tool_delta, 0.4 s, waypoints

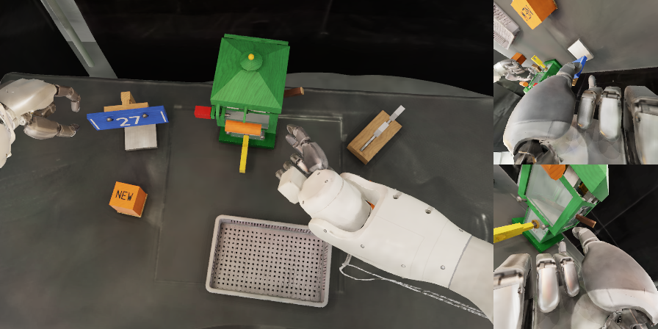R 86 825 325, -53 11 84, -1 -99 13, 30, tips -48 -74 198, -46 -112 198, -25 -77 96, -5 -80 91, 13 -87 82. L -339 813 355, 33 94 5, -13 0 99, 29, tips -45 76 196, -44 113 195, -25 77 98, -4 79 93, 14 85 83. Camera 950, 0 95 30, 100 0 0

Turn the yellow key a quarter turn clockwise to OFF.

R530447483519493519502t500500500i500501500 L500500500500500500503t500501500
